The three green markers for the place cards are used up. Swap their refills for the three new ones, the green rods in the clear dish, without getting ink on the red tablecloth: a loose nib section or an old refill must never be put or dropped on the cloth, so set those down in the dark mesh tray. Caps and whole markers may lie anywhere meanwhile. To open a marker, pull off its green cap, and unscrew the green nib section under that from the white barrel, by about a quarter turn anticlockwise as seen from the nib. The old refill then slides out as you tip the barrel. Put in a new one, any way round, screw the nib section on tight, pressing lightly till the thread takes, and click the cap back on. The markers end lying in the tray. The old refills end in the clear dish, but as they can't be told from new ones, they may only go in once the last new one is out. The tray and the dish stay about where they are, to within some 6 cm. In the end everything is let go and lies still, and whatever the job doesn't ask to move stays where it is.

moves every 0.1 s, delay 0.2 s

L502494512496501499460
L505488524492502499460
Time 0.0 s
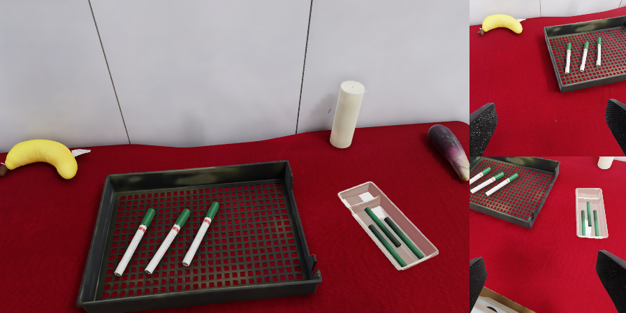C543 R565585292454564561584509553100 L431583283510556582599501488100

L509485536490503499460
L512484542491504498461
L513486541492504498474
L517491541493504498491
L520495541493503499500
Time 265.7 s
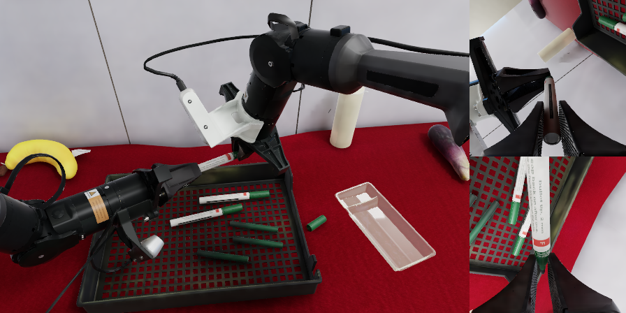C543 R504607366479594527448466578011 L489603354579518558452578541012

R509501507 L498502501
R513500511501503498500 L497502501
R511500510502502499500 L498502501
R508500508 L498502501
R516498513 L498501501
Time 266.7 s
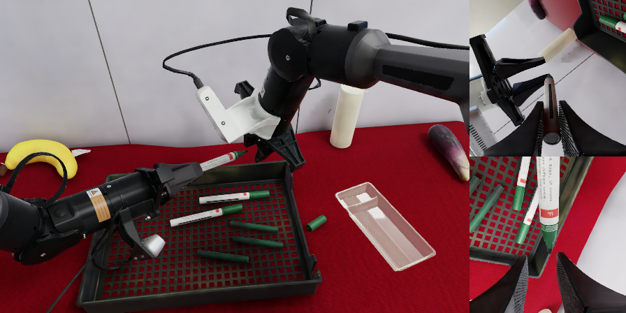C543 R514609368482595525448470580025 L489603354580519558452577542012

R529522488493499494500
R532524485492499493500
R523517489494499495500
R524518490494499495500 L500500500489498491490
R527520489494499495500 L500500500478496483490
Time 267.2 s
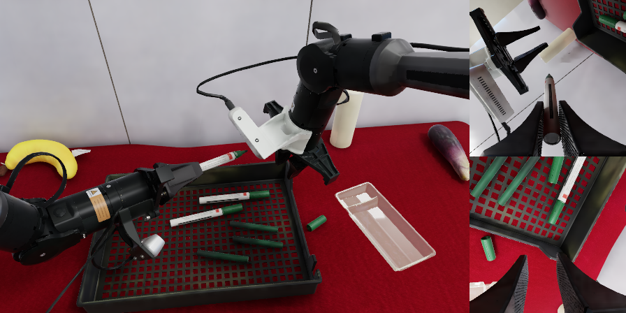C543 R525616364489598516446480582025 L489603354580519558452577542012

R532525487492499494500 L500500499469495477490
R523518490495499496500 L500500500477496482490
R520520493495498496500 L500500500477496482490
R518523494494498495500 L500500500477496482490
R516525494494497495500 L500500500475496481490
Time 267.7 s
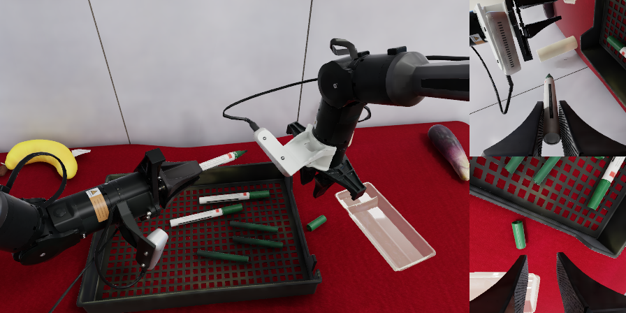C543 R537624360496600507446492583025 L489603354580518557470594513012

R515527493494498495500 L500501500478496483490
R513522493494498496500 L500501500484497487490
R508520495495498497500 L500500499491498493490
R504518497496497498500 L500501499496499496490
R502517497497497498500 L501501499
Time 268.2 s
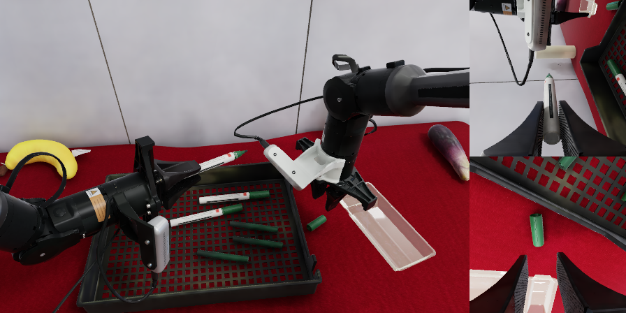C543 R541630358500600501444499583025 L489603354581517557489598487012

R501515498497497498500 L501500499
R501514498497498499500 L500501499
R501514499498498499500 L500501499
R501513500498498499500 L501500499
R500510500 L500501500
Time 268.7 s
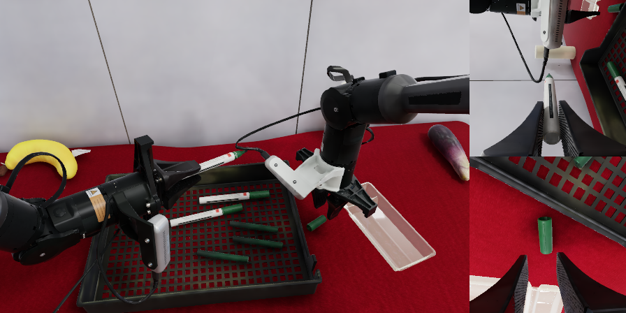C543 R542635357502600497442504582025 L489603354581517557490598485012

R500508501
R499505501
R499504502
R499504501
R499504501
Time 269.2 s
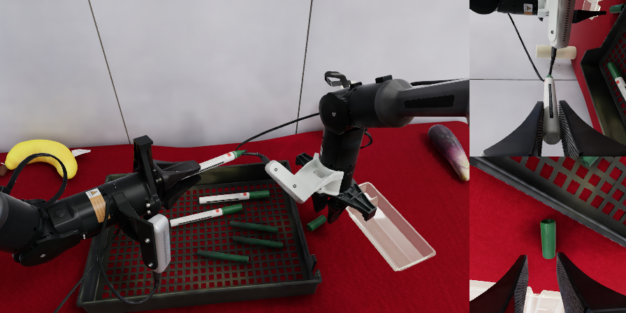C543 R543638357503600496442505581025 L489603354581516557491598485012

R500503501
hold
hold
hold
hold
hold
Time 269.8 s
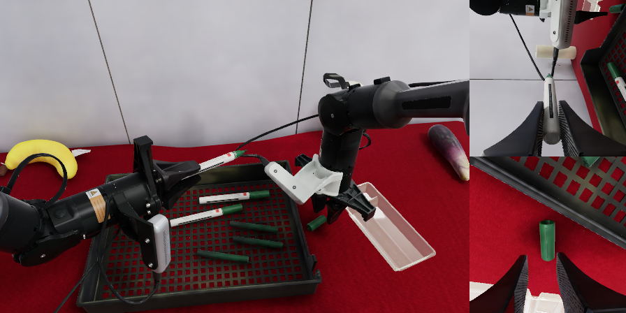C543 R542638357503600495441505581025 L489603354581516557491598485012

R497502500
R494504500
R493507500
R492508499500499500500
R492509498
R493509498
R494508499
R496508498
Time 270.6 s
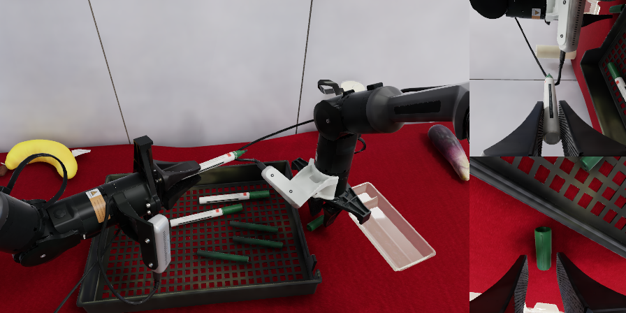C543 R541641358503600495440505580025 L489603354581516557491598485012

R497508498
R497509498
R498507497
R498504496
R498503496
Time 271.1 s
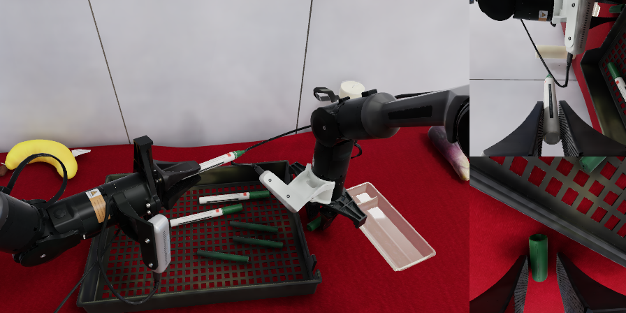C543 R540644358502600496440505580025 L489603354581516557491598485012

R498503496499501499475
R498503496499501499475
R499503496499500499487
R500503496499500499487
R500503496499500500487
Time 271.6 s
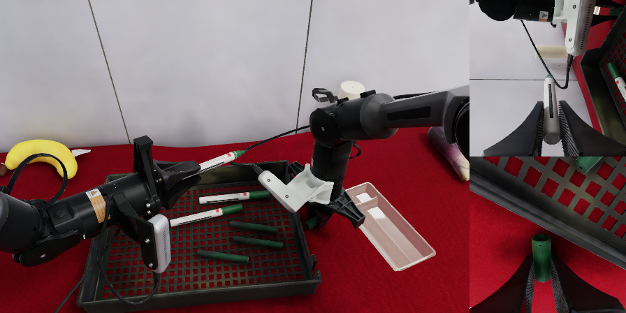C543 R540645359503600497440504580014 L489603354581516557491598485012

R500503496
R500503496
R500502496
R501502496
R501502496
R500502497
R500502497
R500502497
R500502497
R500488497
R500474497
R500457498502506504490
R498441503506512509490
R489435511510517513490
R482436515511518516490
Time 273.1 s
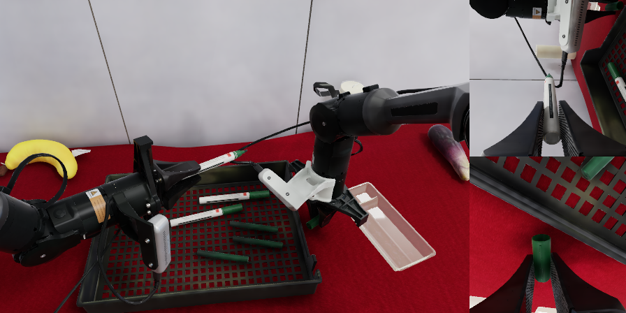C543 R539637357501600497443503582014 L489603354581516557491598484012

R475448519510516516490
R470457523509513515490
R466462526509511515490
R474470521507507511490
R474474520506507511490
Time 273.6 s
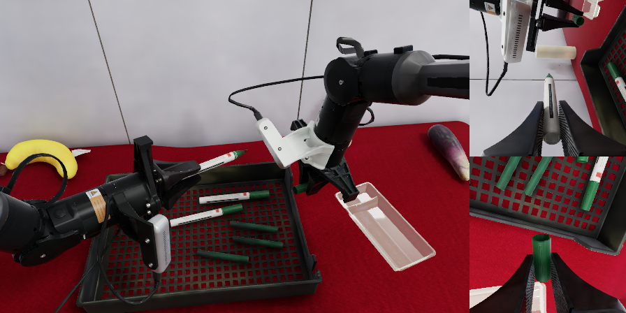C543 R532622361486599507460488591014 L489603354581516557491598484012

R474476520505507510490
R474477520505507510490
R476477518505506510490
R481480516505505508490
R483481512504503506490
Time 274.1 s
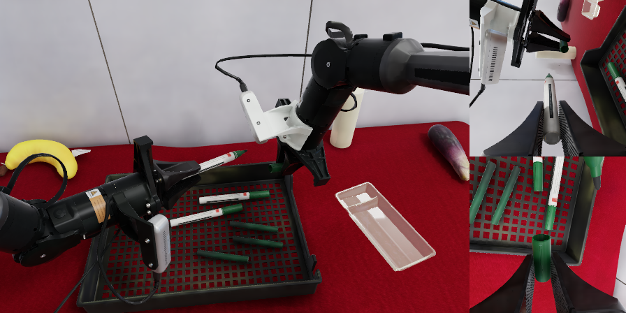C543 R521616367476596514471479593014 L489603354581516557491598484012

R485482510504503505490
R486483508504502504490
R488484506503502504490
R489484507503501504490
R490484507503501503490
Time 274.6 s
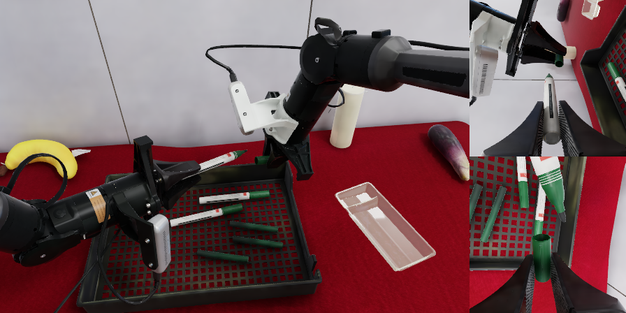C543 R516614368473595516474477594014 L489603354581516557491598484012

R490484506503502503490
R493485505503502503490
R496486505502501502490
R498486506503501502490
R499486507503501502490
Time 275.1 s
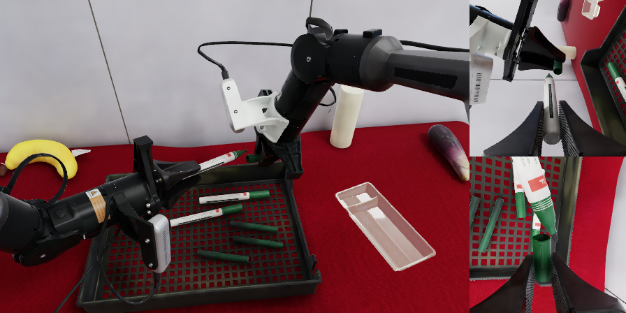C543 R513613368472594517475476594014 L489603354581516557491598484012

R499487506503501502490
R499487506503500502490
R500488505
R500490504
R501493503
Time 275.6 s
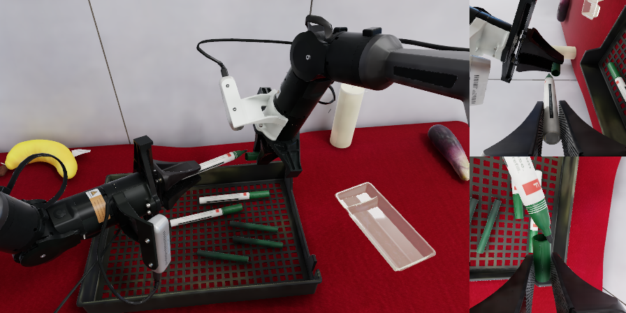C543 R512612369471594518475475594014 L489603354581516557491598484012

R501495502
R501498501
R501499500
hold
hold
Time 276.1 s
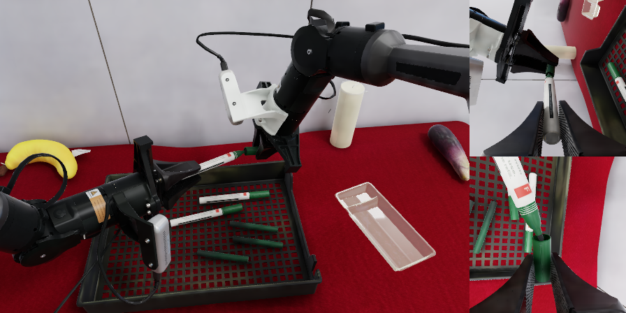C543 R512610370470593519476473593014 L489603354581516557491598484012

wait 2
R498500500499501500490
R497500500499502500490
R494500499
R493501498
R493505494
R493508491
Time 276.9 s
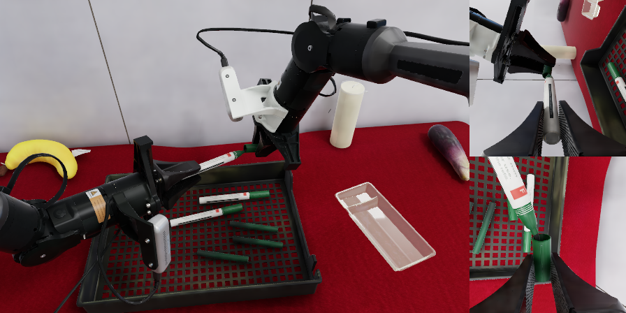C543 R512609370470593519477473593014 L489603354581516557491598484012

R494508491
R494506493
R494503494
R493502494
R492501496503493497490
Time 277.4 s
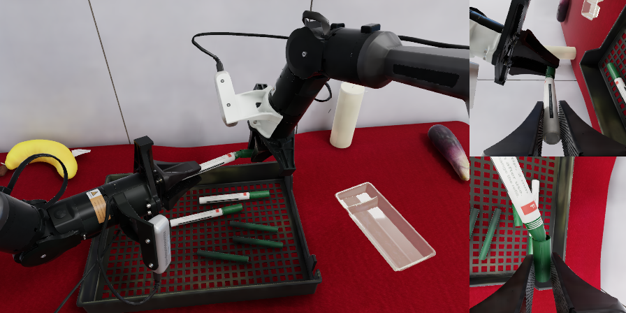C543 R510610368470593519478474594014 L489603354581516557491598484012

R492501497505486496490
R491500499507480494490
R491499500508477493490
R490499498507481494490
R488499496505485495490
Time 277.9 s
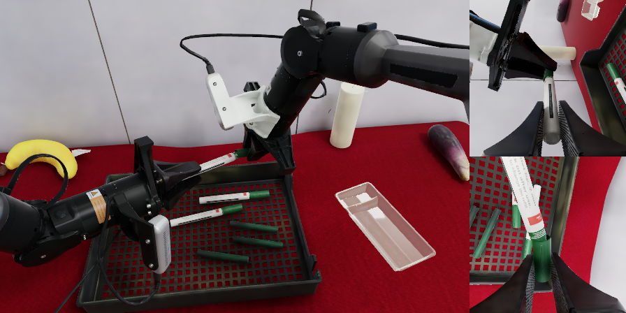C543 R508608368470593520462469587014 L489603354581516557491598484012

R487499495504488496490
R488500494502492498490
R489501494501495499490
R489501494500497500490
R489501494
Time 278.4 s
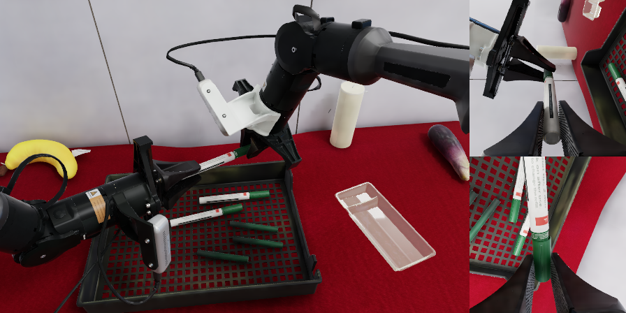C543 R507608369472594521449467580014 L489603354581516557492598485012

R489501494
R489501494
R490501494
R491500495
R495500497
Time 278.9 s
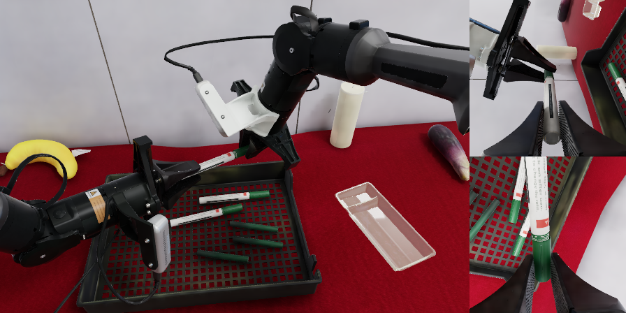C543 R506608368472594521448467579014 L489603354581516557492598485012

R496500497
R496500497
R501500500
R505501504
R505501504
R505501503
R504501503 L501500499500500501523
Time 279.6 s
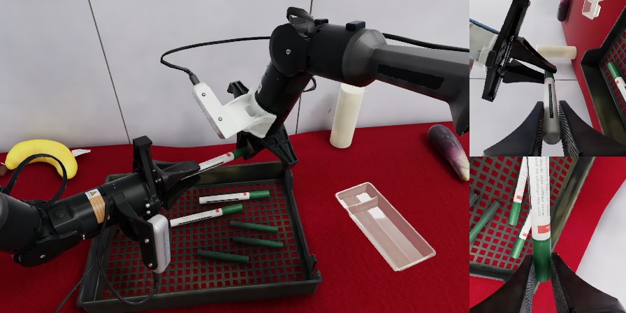C543 R506608368472594520447467578014 L489603354581516557492598484012

R504501503 L501500499500500500523
R505501503 L501499500500500500516
R510502507 L499497501
R513502509 L499497501
R510502507 L499497501
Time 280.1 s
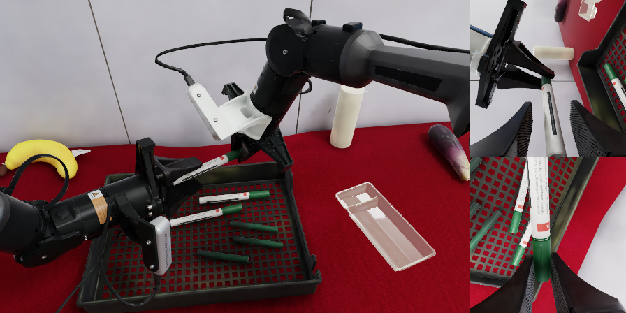C543 R503608366470593519446467577014 L490604353581517556490598484034

R508502505 L499497501
R505501503 L487496492
R503501501 L476494483
L466488486499494501500
L464483494497490503500
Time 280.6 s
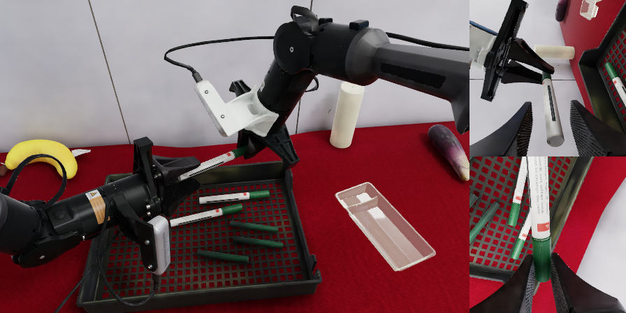C543 R506608369470593520448467579014 L486602352580517558491598484034

L476487498497492503500
R494510495499500497490 L476488504494488503500
R487518490497500495490 L474486508492484503500
R486518490497500496490 L477489507493486502500
R482523486496500495490 L477489506493485500500
